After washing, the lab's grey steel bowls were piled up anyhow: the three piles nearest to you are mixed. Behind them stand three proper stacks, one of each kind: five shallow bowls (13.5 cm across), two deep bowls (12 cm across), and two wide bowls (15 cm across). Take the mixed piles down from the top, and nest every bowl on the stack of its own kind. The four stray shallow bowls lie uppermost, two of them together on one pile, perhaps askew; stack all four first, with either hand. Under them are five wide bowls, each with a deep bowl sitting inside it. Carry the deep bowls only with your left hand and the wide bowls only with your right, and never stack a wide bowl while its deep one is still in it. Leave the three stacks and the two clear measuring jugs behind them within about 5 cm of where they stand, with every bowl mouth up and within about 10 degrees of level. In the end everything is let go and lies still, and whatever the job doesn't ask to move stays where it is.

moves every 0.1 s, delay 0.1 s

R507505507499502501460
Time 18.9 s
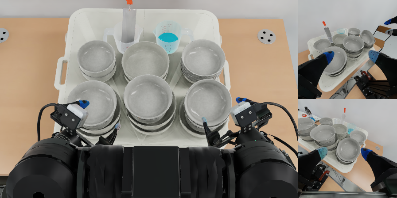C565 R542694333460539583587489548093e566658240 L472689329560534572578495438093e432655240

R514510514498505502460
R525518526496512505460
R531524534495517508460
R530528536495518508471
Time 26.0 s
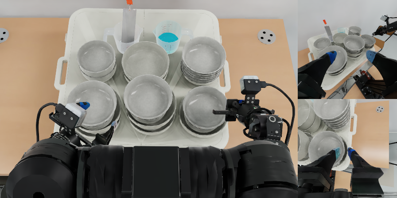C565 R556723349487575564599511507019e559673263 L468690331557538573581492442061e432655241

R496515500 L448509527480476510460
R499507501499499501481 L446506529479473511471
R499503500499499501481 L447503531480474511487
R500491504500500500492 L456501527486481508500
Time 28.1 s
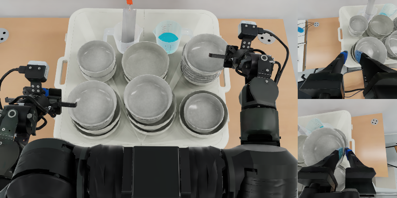C565 R557712386493576565599512496005e555670298 L436696347509574566599497490020e425661258

R499526514499501500496
R500525506
R499520502
R500510501500500500516
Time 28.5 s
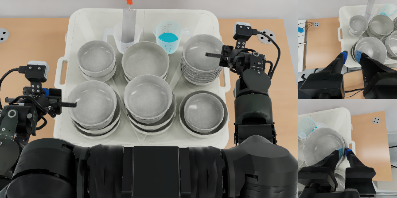C565 R557720390494576565599512495005e553667304 L436696347509574566599497490020e425661258

R499505499499500501516
R499491496499500500512
R500478496
R490467488501499500500
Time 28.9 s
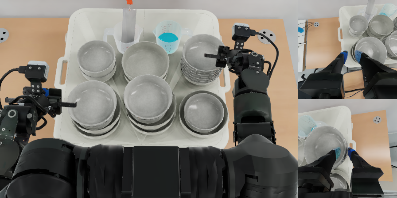C565 R555718389493577564599511497019e552668303 L436696347509574566599497490020e425661258

R479466477
R464473463501497500500
R455480454501496500500
R449488448500495500500
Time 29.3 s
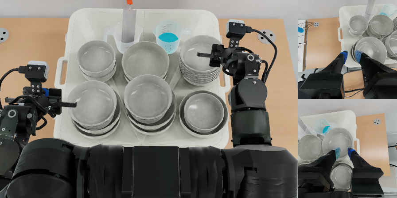C565 R544706378493576565599511498019e551674291 L436696347509574566599497490020e425661258

R447490447500495501500
R447491448500495501500
R448490448500495500500
R456495457499496501500
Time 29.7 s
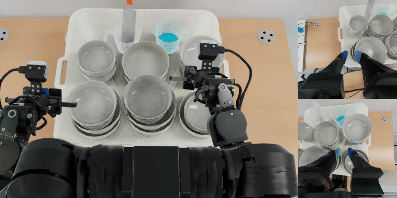C565 R524702358490575565599509504019e546678277 L436696347509574566599497490020e425661258

R464500466499497501500e498500480
R480511482e504499490
R490519493
R502516498
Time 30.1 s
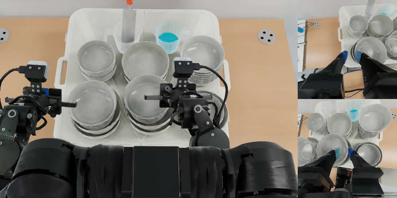C565 R513703351486574566599511508019e544678271 L436696347509574566599497490020e425661258

R503510496
R502503498
R502503499
R503503498
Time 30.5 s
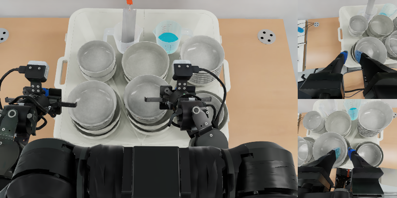C565 R513705350487575565599511508019e544678270 L436696347509574566599497490020e425661258

R502503498
R501502499
hold
hold
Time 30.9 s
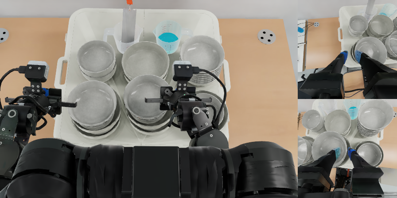C565 R513706350487575564599511508019e545678270 L436696347509574566599497490020e425661258

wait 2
R501510500499499501500
R501520501
R502522500
R501518500
R499508500499500501481e504500503
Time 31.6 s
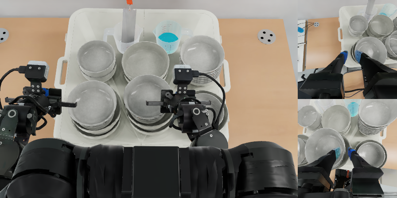C565 R514712351486576564599511508019e545678270 L436696347509574566599497490020e425661258

R499503500499500501481e504500503
R501499502501500499492
hold
hold
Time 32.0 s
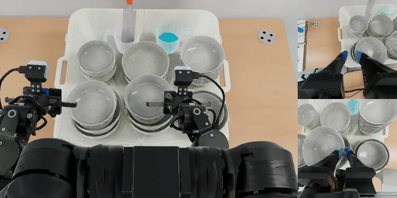C565 R514713351486576563599513507005e546678270 L436696347509574566599497490020e425661258

hold
R502490503
R505480506
R520475517501501500496
R533475526502502501496
R552484535502504500496
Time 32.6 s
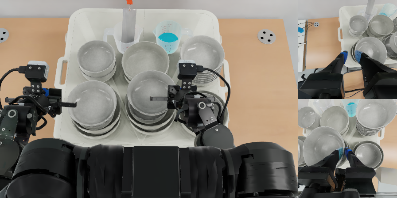C565 R520707355487577562599512506005e549677275 L436696347509574566599497490020e425661258

R560492539502505500496
R565499541501506499496
R564499542501505500496
R552498536501503500496
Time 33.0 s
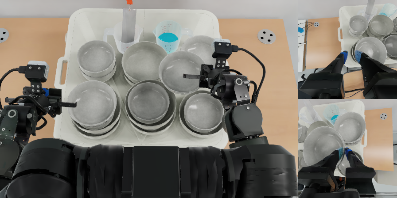C565 R541706368490577563599512502005e556675282 L436696347509574566599497490020e425661258

R542497529502503500496
R520497516
R507498506
R498499501
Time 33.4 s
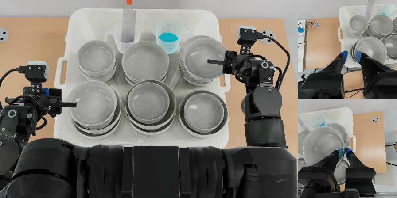C565 R555707376493577564599511498005e560672290 L436696347509574566599497490020e425661258

R497498501
R497497502
R498499501
hold
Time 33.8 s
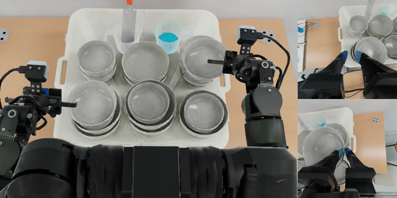C565 R555706377492576564599511499005e560672291 L436696347509574566599497490020e425661258

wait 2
R500501509
R499502519
R500507527499500500496
R496513529
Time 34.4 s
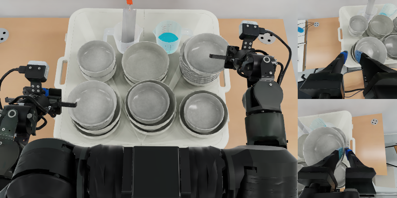C565 R556706382492576565599512498005e559670294 L436696347509574566599497490020e425661258

R498521522
R497527514499499501496
R498527505
R498522501
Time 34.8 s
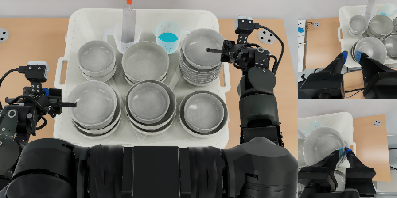C565 R556714389491576565599513498005e556667303 L436696347509574566599497490020e425661258

R499511500499500499516
R499505500499500499516
R499493497498500499512
R499479496
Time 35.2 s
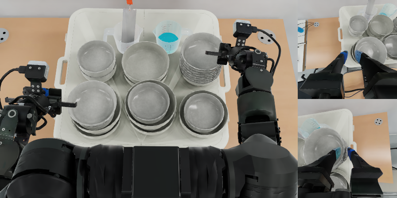C565 R555718389491577563599513498019e555667304 L436696347509574566599497490020e425661258

R485470492501498499500
R474471485
R453481475500494500500
R441487470501491500500
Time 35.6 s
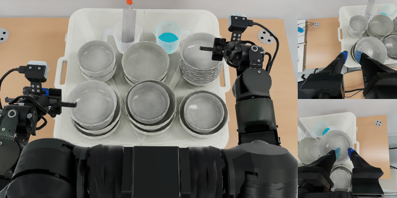C565 R548707386490576564599512500019e555670299 L436696347509574566599497490020e425661258

R431494465501488501500
R431498464501487501500
R432500464501487501500
R432499464501486501500
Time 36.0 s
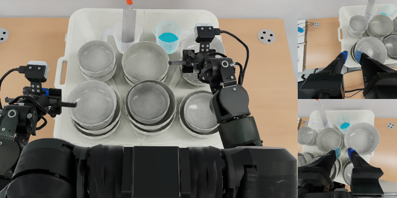C565 R520703373478574564598513518019e548675291 L436696347509574566599497490020e425661258

R432498464501486501500
R433498465501486501500
R432497464501487501500
R433496464501488501500
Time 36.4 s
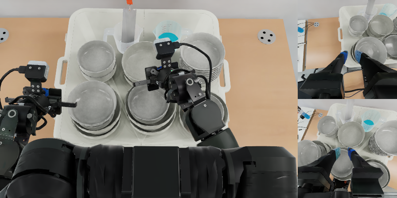C565 R494702361467572561592513536019e542677287 L436696347509574566599497490020e425661258

R441499469500489502500e488499503
R452503475500491501500e493498508
R474512489501494499500
R487520497
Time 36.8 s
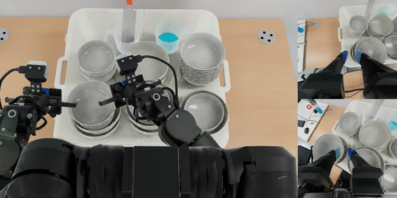C565 R475703352457570557587514548019e537677287 L436696347509574566599497490020e425661258

R496515499
R498507498e503499504
R498501498e504499504
hold
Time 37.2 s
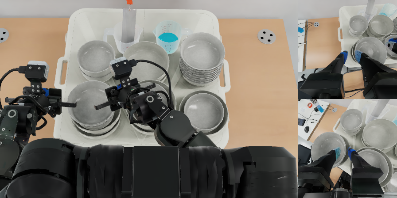C565 R473705352456570556586515548019e536677287 L436696347509574566599497490020e425661258

R503503500
R502502500
R501502499
hold
hold
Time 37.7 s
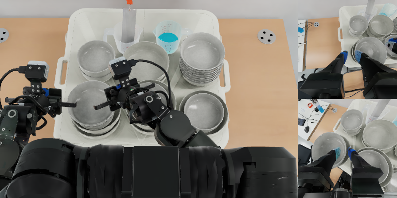C565 R473706352457570556586515548019e537677288 L436696347509574566599497490020e425661258

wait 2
R499510500501500500500
R498520501502500499500
R497521499
R496517498e502499506
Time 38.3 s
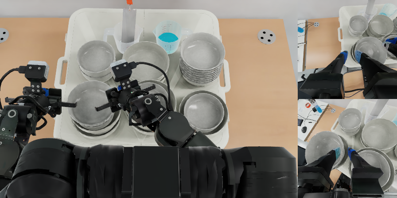C565 R475712353459570558587512547019e537677288 L436696347509574566599497490020e425661258

R495507499500499501481e503498507
R498500501501499500481
R501499501500500500492
hold
